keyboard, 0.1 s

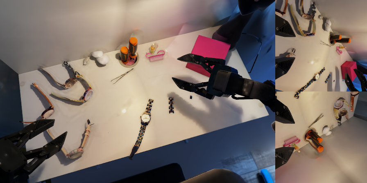R 123 590 281, -71 51 49, 25 -46 85, 53. L -215 581 99, 53 60 60, 75 -1 -66, 45. Camera 698, 0 94 34, 100 0 0

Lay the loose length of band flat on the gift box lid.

R> f3 s2 q3 l3 x2 L> d7 f7 s11 k2 e4 x8
